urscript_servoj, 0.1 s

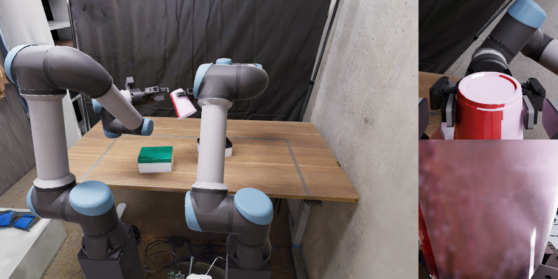R joints -182 -52 61 -6 -33 -323, 520 72 348, -52 85 4, -64 -42 64, 68. L joints -188 -75 125 -227 -141 -37, 511 123 367, 52 -85 -4, -64 -42 65, 85. Camera -541 -154 757, 86 6 -51, 7 -100 0
servoj([-3.1770, -0.9009, 1.0720, -0.1068, -0.5816, -5.6407]) # right
rq_move(50) # right
servoj([-3.2784, -1.3020, 2.1876, -3.9632, -2.4559, -0.6527]) # left
rq_move(0) # left

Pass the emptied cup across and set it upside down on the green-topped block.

servoj([-3.1752, -0.8941, 1.0701, -0.1063, -0.5815, -5.6424]) # right
rq_move(51) # right
servoj([-3.2787, -1.2994, 2.1843, -3.9620, -2.4534, -0.6521]) # left
